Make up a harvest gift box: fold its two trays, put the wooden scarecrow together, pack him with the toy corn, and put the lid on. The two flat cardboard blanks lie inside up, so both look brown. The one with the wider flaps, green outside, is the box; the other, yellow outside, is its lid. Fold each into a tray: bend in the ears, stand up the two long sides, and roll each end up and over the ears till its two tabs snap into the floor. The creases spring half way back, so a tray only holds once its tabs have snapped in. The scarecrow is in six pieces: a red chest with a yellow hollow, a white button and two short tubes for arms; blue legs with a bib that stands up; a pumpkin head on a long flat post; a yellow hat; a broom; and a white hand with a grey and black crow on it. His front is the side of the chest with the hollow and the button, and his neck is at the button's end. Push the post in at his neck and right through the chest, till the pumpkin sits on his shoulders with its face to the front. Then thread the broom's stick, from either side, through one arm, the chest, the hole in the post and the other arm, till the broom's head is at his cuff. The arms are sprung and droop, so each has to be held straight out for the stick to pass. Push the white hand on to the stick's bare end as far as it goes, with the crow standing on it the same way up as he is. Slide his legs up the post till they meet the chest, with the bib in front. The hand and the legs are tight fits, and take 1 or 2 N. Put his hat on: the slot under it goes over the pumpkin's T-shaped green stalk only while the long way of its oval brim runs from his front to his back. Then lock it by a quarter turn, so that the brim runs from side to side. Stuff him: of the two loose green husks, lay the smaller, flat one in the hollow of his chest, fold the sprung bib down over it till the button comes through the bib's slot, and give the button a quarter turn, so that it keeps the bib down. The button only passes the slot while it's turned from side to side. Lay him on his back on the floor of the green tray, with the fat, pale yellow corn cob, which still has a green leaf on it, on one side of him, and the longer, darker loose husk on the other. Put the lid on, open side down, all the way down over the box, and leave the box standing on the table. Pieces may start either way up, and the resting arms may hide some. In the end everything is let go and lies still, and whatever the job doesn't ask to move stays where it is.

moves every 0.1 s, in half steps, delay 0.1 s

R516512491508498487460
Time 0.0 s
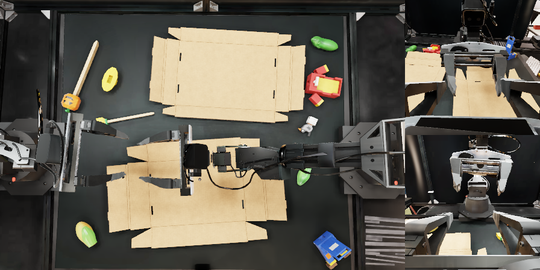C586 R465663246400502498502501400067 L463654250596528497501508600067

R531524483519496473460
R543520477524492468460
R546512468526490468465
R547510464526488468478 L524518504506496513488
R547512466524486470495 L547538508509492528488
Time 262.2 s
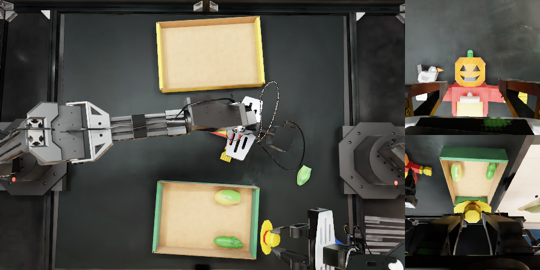C586 R537658205438578505498491600029 L529702264523597493530499595061

R519506487549496499490 L504480501
R518506489550498503490 L504480501
R516504489550498505490 L504482501
R517504487550500507490 L502486502
R514502488549500509490 L502492500
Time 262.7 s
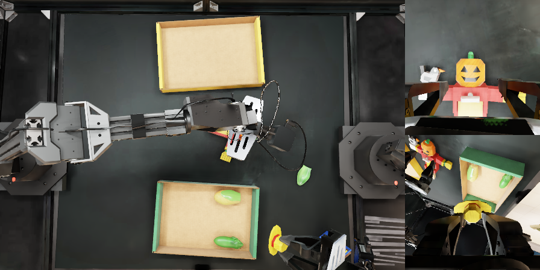C586 R541659203436570531497457590029 L529700264524597493530499595061

R516502489549500513490 L502496502
R514502490549500513490
R510500492533500508490
R510498492533500510490
R509500494536500513490
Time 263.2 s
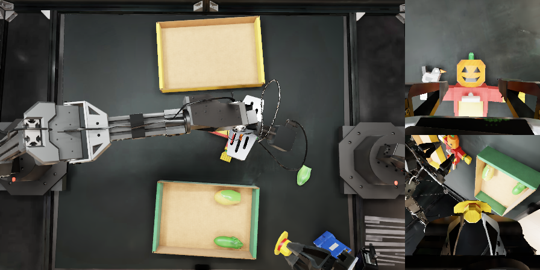C586 R543659201431554549503434575029 L529700264525597493530499595061

R509500494531500510490
R512498492534500512490
R512498492540502515490
R510498492530500512490
R505498495517500507490
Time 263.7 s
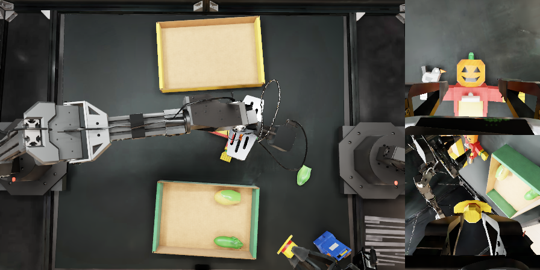C586 R546659200428534560510419558029 L529700264525597493530499595061

R502498498508500503490
R500500498506500501490
hold
hold
hold
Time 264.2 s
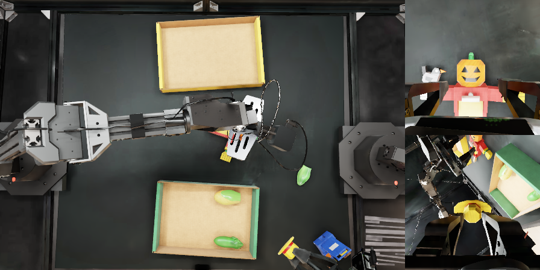C586 R546659200428532561511418556029 L529700264525597493530499595061

hold
hold
hold
hold
L502514498
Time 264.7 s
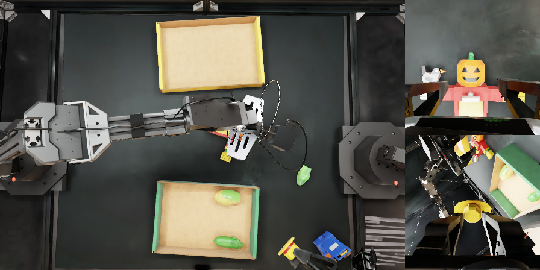C586 R546659199428531561511417555029 L529700264525597493530499595061

L507530497
L505528497
L502540498
L499552496
L501554496
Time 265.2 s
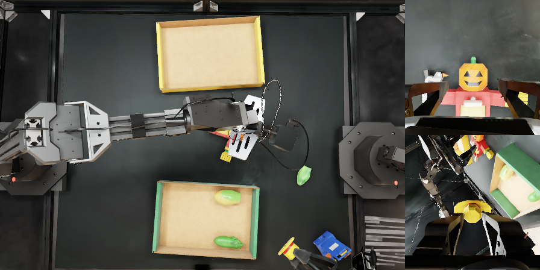C586 R546659199428531562511417555029 L531701264527596494530498596061

L499550496
L497546493499502506500
L497538493
L499538494
L499542494
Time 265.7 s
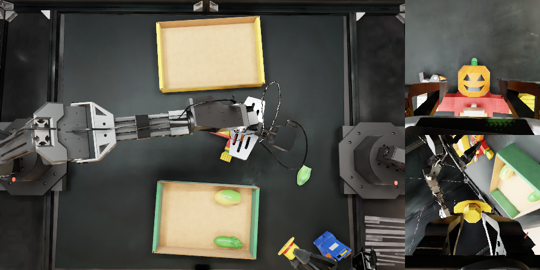C586 R546659199428531562511417555029 L532705264527596494529498596061

L499544494
L497536493
L497532493
L497526493
L495526495
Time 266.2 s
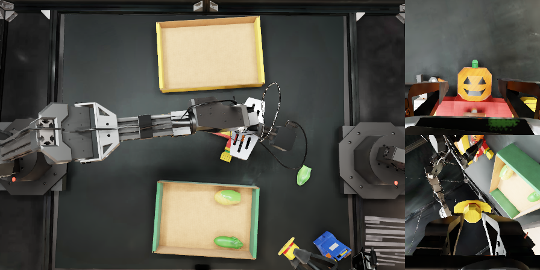C586 R546659199428531562511417555029 L532707264527596494529498596061

L495524493499502504469
L495526495499502504469
L495522495499502504482
L495518495499502504489
L494518497499502504489
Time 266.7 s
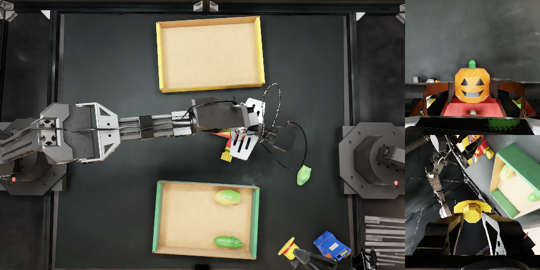C586 R546659199428531562511417555029 L532708264527596493530498595042

L494518497499500504489
L494518497
L494518497
L494518497
L495518495
L494518497
L495518495
L494518497
L494518497
L494518497
L494518497
L494512497499500504514
L494504497500500502508
L494506497
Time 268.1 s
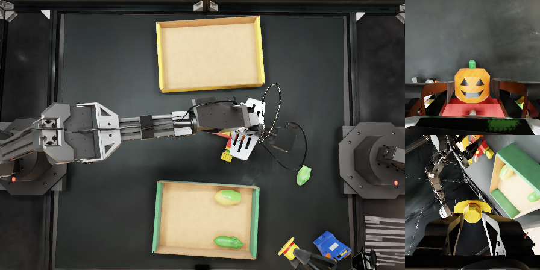C586 R546659199428531561511417555029 L532709264526596493530499595051

L496500497
L496506497
L497512495
L496516497
L494514497
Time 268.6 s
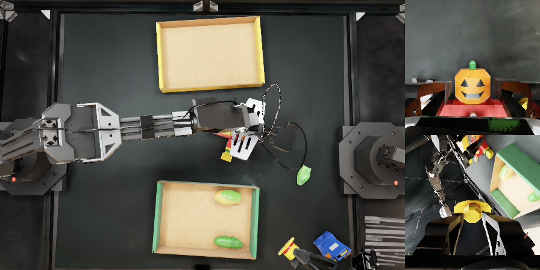C586 R546659199428531561511417555029 L533709264527596493530498595050

L491512496
L491512496
L492510497
L493510495
L494508497
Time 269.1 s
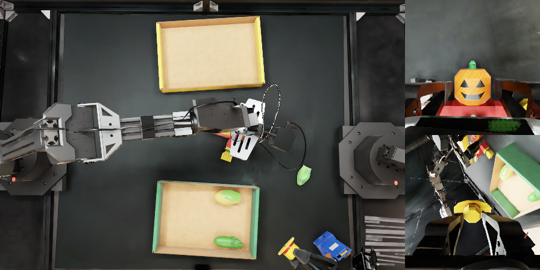C586 R546659199428531561511417555029 L532710264526596493530498595050

L494506497
L496504497
hold
hold
hold
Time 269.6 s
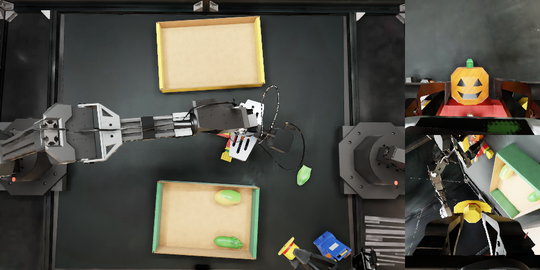C586 R546659199428531561511417555029 L532711264525596493530499595050

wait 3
L500500502500500502481
L500500500500500500481
L502498500500500500489
L502498502500500500489
L502496500500500500489
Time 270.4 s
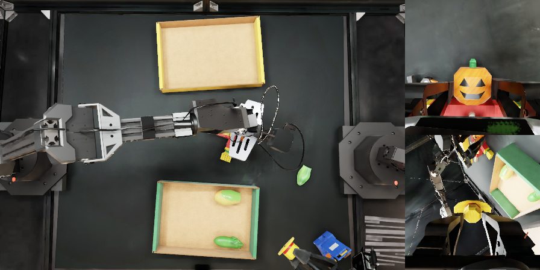C586 R546659199428531561511417555029 L531711263525597493530499595042

hold
hold
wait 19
L500474500
L500452500
L502428500
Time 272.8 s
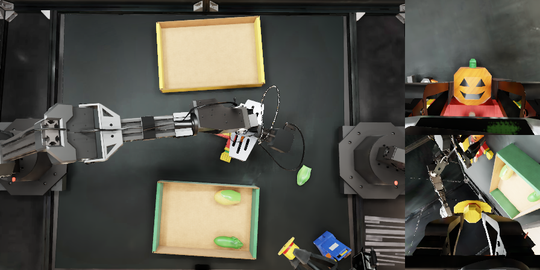C586 R546659199428531561511417555028 L531710263523597493530500595042

L508410501
L495408503507506481490
L485414503516512468490
L475426504519518461490
L470440497521520461490
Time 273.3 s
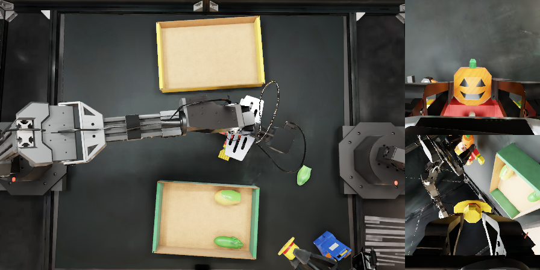C586 R546659199428531561511417555028 L529697265535594497535490593042

R483494517492512509490 L470446497521518461490
R468490533483522515490 L470448499521518461490
R453486546478530520490 L469448501521518463490
R448484550478534522490 L469452501521518463490
R451484548477534524490 L469454501521518463490
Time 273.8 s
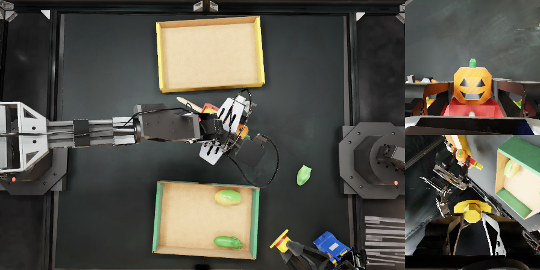C586 R539657205434531568528426561028 L523688265559581505541465585042

R451484548479534525490 L470454499521518461490
R451484548479532525490 L470456499523518461490
R451484546481532527490 L470458499523516461490
R451484546481532527490 L467458500523516463490
R453484546481532527490 L467460500523516463490
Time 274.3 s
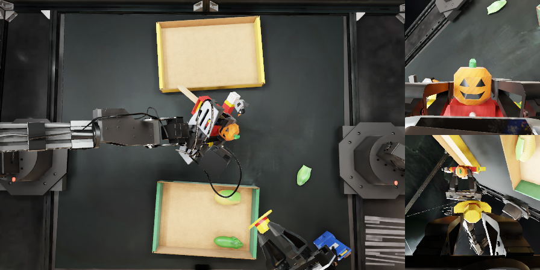C586 R529655215446531578555443561028 L517678265580560508538441572042

R451482546481532529490 L467460500521516463490
R451484546483530529490 L467460504521514463490
R451482546482530531490 L466462508521510463490
R451482546482530533490 L466462510523510461490
R453482545484530534490 L464464508521508461490
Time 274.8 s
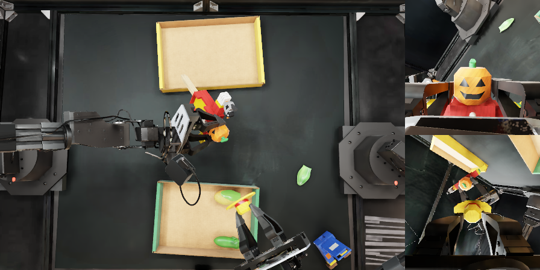C586 R518652225458532585578466552028 L511669264594534505526421556042

R453482545484528534490 L462464509521508463490
R453480545486528534490 L462466507521506463490
R453480546486528534490 L460466507521506463490
R455480545486526534490 L462468507518506465490
R461480538488524532490 L464474508516504468490
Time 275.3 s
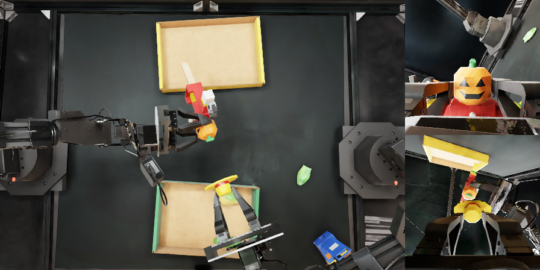C586 R508650234468532589593491536028 L504659264600505502503409541042

R468484531491520527490 L470480507513502474490
R479490529495512517490 L479500504506500487490
R487496526496504509490 L489514504
R490496523497502508490 L493524503
R495496515497502506490 L493524503
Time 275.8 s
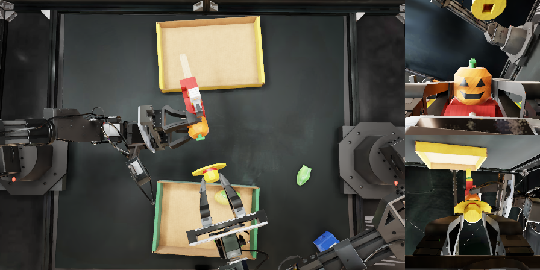C586 R503649240472533590596501529028 L501654265600491501491407535042

R497494516 L493522503
R499498518 L493524503499500506490
R498498522 L497516506
R498498522 L497510504
R498494520 L498506500
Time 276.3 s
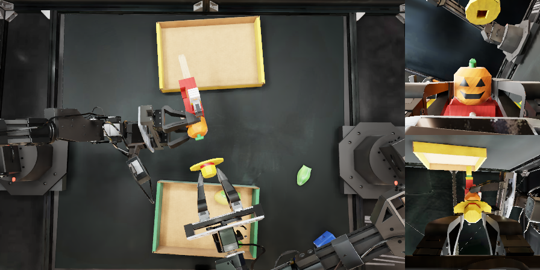C586 R503651242473533590596501529028 L501656265600493501493407535042

R500490512
R503488509
R503488507
R503488507
R501488504499500506490
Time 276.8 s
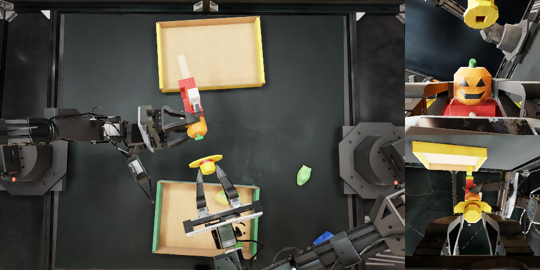C586 R502651243473533590596501529028 L500657265600494501494407535042

R501490504
R503490505
R501494504
R500496502
hold
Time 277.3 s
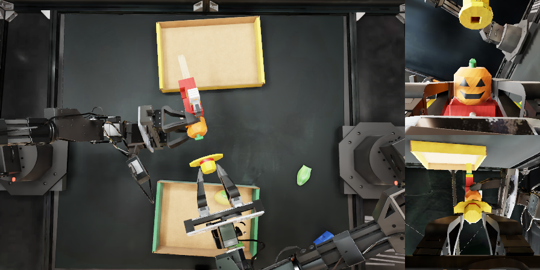C586 R502650244472533590596503529028 L500657265600494501494407535042

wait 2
R496504513500500498490
R490510525503498494490
R490510523
R492510523
R492510521
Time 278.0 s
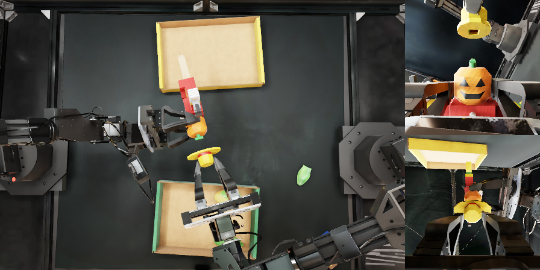C586 R501651248472532591596502528028 L500657265600494501494407535042

R493510519
R495508517
R495506515
R496506513
R497506516
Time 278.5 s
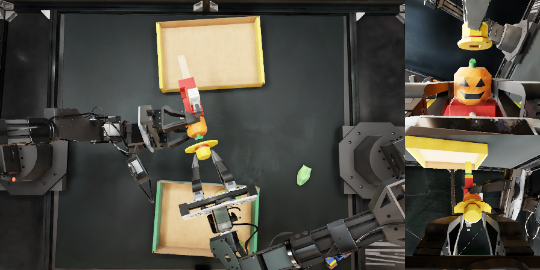C586 R500653251472532590596501529028 L500657265600494501494407535042

R498504512
R499504508
R497504506
R497504504
hold
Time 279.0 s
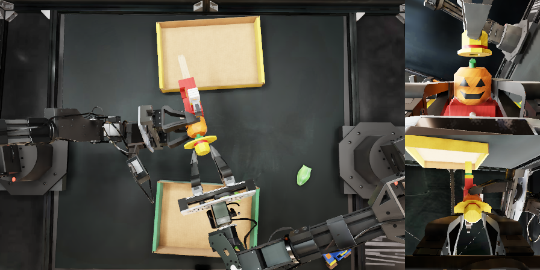C586 R499653253472532590596501529028 L500657265600494501494407535042

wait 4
R499504504
R499506508
R498506510
R498504510
R496504509
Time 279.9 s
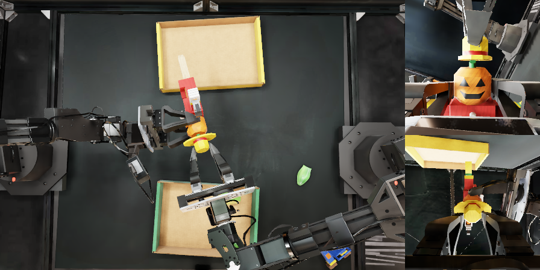C586 R499654255472532590596501529028 L500657265600494501494407535042

R496506509
R498506512
R498506512
R498508512
R497508516
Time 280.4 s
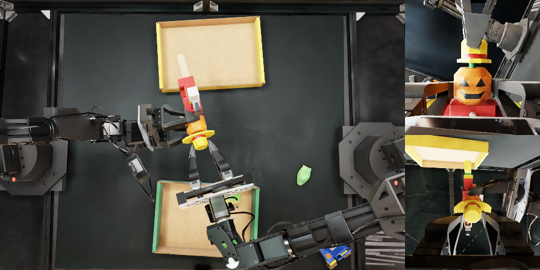C586 R498654256471532590595501530028 L500657266600494502493407535042

R499512518
R499508516
R498510514 L501498496
R499512518 L501498494
R497510516 L501498494
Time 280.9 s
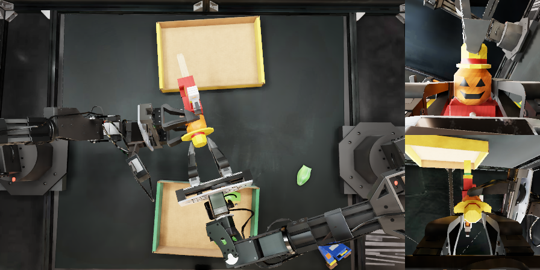C586 R498654257471532590595501530028 L500657266600494502493407535042

R499510516 L503500494
R499510516 L501498496
R499510516 L501498494
R499508516 L501498494
R499510516
R499510516 L503500496
R499508516
R499508516 L501498494
R499508516 L501498496
R497510516 L501498496
R499510516 L501498496
R499508516
R502506511
R505506507
R505506505 L501498496
R507508505
R506510503
R505512505
R506510509
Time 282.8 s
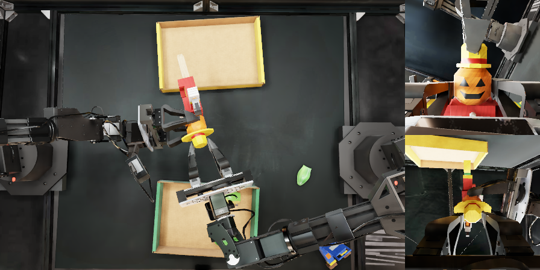C586 R498654257470532590595502531028 L500657266600494502494407535042

R508510512
R508508512
R506504513
R504502513
R501504514
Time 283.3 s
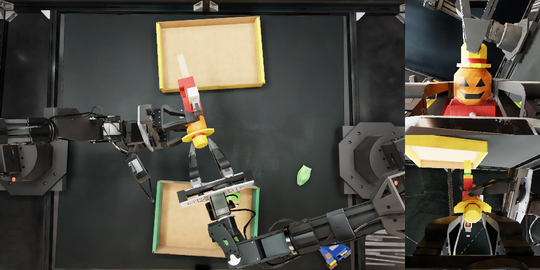C586 R498654257470532590595502531028 L500657266600494502493407535042

R501506516
R501508518
R500508520
R500508522
R500508522498506498490
R500508520
R500506520
R500508520
R502508523498506498490
R500506520
R500508520
R500508520
R500508520
R500506520
R500508520
R501506516
R502504513
R502504513508492465490
R502506513518480432490
R502504513523474415490
R502504513524472411490
R501504514524472411490
R502504513524472411490
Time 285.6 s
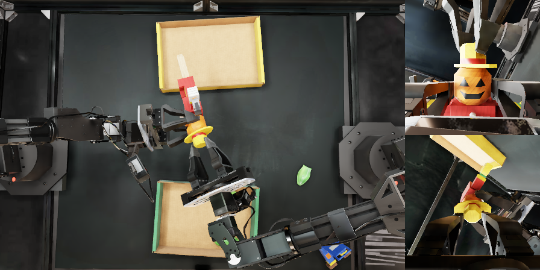C586 R498654257471533590568441544028 L500657266600494502493407535042

R502504513524472411490
R501504514524472411490
R502504513524472411490
R504504513524472411490
R503504515514484444490
